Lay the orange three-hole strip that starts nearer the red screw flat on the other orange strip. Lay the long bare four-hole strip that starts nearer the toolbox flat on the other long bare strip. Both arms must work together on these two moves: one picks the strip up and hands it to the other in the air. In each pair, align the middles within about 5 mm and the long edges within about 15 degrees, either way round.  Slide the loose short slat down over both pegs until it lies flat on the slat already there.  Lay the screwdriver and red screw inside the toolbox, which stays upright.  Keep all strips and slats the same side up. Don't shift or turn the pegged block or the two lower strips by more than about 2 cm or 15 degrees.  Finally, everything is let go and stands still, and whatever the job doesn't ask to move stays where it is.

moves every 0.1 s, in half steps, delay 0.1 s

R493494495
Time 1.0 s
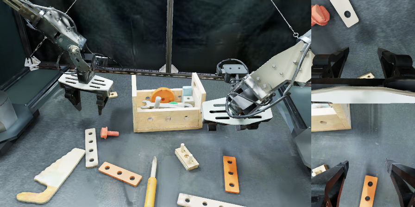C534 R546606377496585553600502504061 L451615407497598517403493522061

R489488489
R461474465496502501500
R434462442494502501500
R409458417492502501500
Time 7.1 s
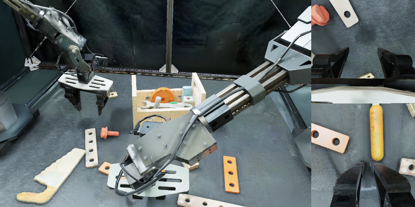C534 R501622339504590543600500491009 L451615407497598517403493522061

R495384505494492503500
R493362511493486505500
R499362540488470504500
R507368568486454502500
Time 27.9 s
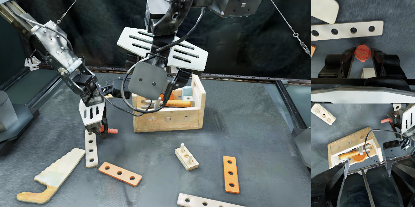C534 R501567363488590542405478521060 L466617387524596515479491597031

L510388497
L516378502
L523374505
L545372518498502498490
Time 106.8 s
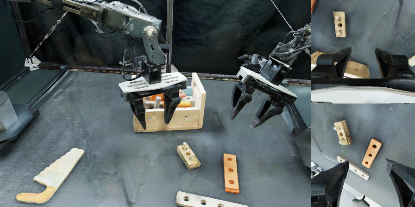C534 R553596369454588488588547511060 L502598368501600497409499459051

hold
hold
hold
hold
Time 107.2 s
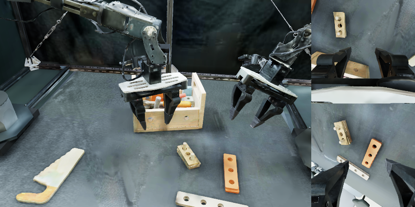C534 R553596369454588488588547511060 L502598368501600497409499459051

hold
hold
hold
hold
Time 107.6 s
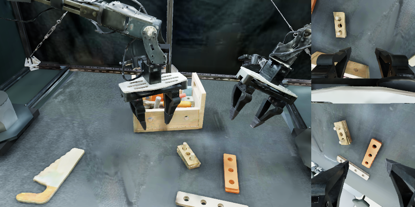C534 R553596369454588488588547511060 L502598368501600497409499459051

hold
hold
hold
hold
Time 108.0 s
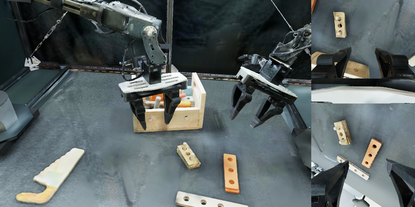C534 R553596369454588488588547511060 L502598368501600497409499459051

done
